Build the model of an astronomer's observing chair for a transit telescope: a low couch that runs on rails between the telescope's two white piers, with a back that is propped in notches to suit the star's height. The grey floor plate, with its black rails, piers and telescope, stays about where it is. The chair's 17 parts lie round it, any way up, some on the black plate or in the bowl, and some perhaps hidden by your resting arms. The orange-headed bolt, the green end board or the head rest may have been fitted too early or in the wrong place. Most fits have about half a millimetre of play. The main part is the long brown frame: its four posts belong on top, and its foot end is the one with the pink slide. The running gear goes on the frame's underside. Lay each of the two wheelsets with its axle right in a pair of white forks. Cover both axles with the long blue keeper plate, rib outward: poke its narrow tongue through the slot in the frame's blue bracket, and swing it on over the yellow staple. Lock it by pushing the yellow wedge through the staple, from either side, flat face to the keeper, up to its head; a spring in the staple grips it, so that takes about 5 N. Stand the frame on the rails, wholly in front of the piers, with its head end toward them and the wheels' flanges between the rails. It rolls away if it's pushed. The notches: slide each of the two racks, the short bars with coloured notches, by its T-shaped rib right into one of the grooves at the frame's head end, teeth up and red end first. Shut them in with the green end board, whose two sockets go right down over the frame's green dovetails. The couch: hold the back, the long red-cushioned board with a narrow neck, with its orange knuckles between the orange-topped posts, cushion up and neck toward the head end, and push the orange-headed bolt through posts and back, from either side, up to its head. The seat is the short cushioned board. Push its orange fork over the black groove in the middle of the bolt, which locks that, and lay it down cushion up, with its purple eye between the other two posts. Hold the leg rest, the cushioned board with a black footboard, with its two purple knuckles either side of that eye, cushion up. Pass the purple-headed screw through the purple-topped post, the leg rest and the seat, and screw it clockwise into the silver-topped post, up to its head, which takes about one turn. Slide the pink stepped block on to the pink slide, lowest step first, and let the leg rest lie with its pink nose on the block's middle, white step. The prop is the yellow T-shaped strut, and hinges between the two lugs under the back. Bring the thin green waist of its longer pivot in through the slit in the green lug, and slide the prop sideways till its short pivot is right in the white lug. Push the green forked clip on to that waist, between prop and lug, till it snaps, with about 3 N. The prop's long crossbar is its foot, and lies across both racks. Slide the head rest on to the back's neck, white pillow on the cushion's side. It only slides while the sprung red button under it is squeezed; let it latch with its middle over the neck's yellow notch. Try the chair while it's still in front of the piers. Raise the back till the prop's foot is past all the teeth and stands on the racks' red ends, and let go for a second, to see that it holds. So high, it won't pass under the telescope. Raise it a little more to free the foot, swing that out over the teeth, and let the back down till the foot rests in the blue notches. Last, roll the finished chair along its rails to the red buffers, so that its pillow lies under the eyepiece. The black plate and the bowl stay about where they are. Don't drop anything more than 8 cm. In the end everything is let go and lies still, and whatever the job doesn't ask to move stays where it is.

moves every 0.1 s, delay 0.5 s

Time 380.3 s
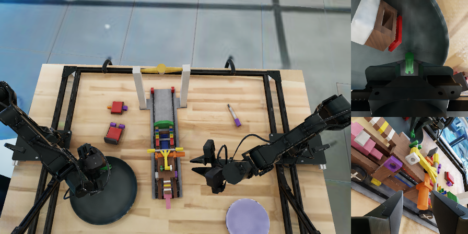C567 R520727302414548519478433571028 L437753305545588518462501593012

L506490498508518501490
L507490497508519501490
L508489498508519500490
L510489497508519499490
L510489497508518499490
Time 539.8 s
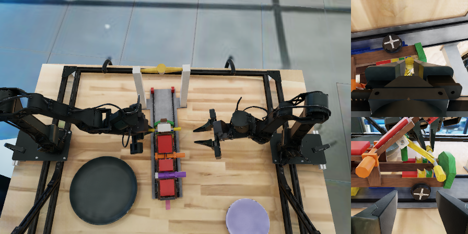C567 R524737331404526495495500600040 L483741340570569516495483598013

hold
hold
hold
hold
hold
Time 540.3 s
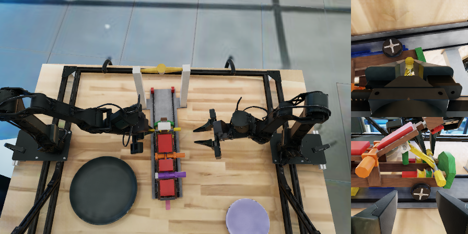C567 R524737331404526495495500600040 L483743341570570515494485599013

hold
L501500500500500500520
L501500499500500500520
L500500500500500499516
hold
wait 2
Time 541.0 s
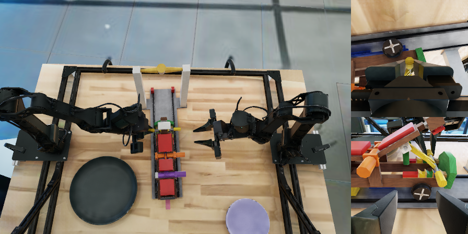C567 R524737331404526495495500600040 L483743341570570515494485599015

hold
hold
hold
hold
hold
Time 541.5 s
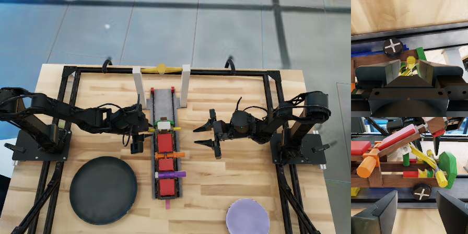C567 R524737331404526495495500600040 L483743341571569514494485599031

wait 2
R499499495 L498498499
R498499488 L496495499
R498498485 L494495498
R498498486 L494496498
R498498486 L495495498
R498497486 L495495499
R498497490 L496497499
R499499491 L495498499
R499497488 L494497499
R499497485 L493497499
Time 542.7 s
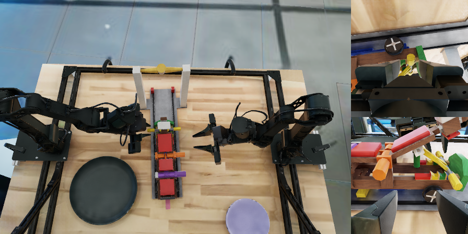C567 R523736325404526495495499600040 L481740340571569514495485599031

R499498486 L494497498
R499497485 L493496498
R498496486 L493496499
R499498491499500500500 L495497499
R498498490 L496497499
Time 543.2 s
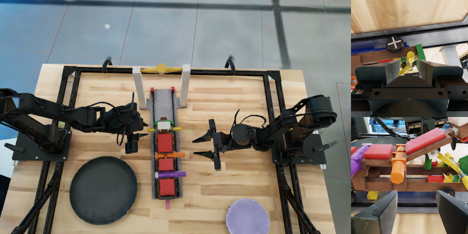C567 R523735318404526495494499600040 L479738340571569514495485599031

R499497488 L495497498
R499497485 L494497499
R499497486 L493497499
R499497487 L494496498
R499497488 L494498498
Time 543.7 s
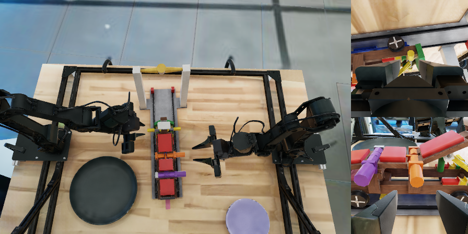C567 R522734312404526494494499600040 L476737339571569514495485599031

R499498489 L495498499
R497498490 L495499499
R496498492 L496498499
R497498492 L496498500
R497499493 L496499500
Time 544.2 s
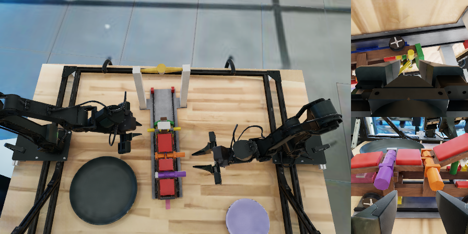C567 R522733306404526495494499600040 L473735338571569514495485599031

R497500494 L497499499
R497499494 L498499499
R497499495 L498498500
R498500496 L497499499
R498500496 L498498499
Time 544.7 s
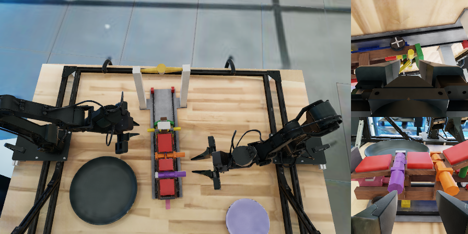C567 R520733301404526495494499600040 L471734338571569514495485599031

R498500496 L497499500
R498499495 L498499499
R498499495 L498499500
R498499495499500500500 L497500499
R497500496 L497500499
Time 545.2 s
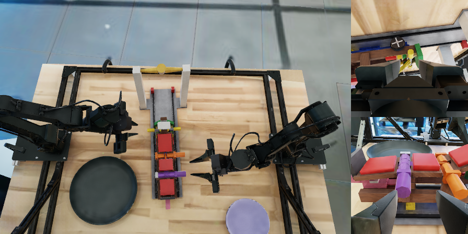C567 R519733299404526495494498600040 L470733338571569514495485599031

R497499495 L497500499
R498499495 L498499499
R499499497
hold
hold
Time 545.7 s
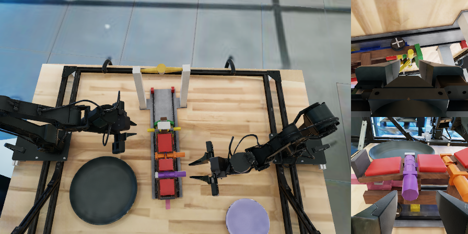C567 R518733297404526495494499600040 L468733338571569514495485599031

hold
R490501500499502500489
R482504499499504500489
R478504499499503500494
R479506499
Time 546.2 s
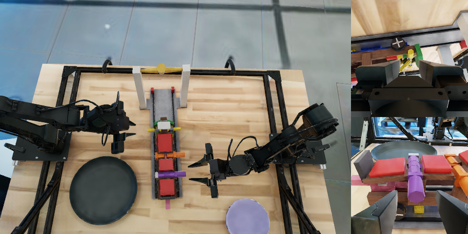C567 R518733296404526495494499600040 L468733338571569514495485599031

R481505500
R484504501
R491501505500500501494
R497500508501500501494
R498500520
